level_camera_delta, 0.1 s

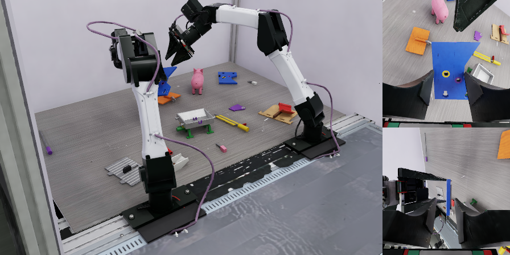R -76 534 1422, -78 60 -20, 50 78 37, 34. L -117 579 1356, 59 42 69, 81 -30 -51, 60. Camera 745, 0 50 86, 100 0 0

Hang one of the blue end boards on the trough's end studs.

R495507503501501498501 L500500500500500500459
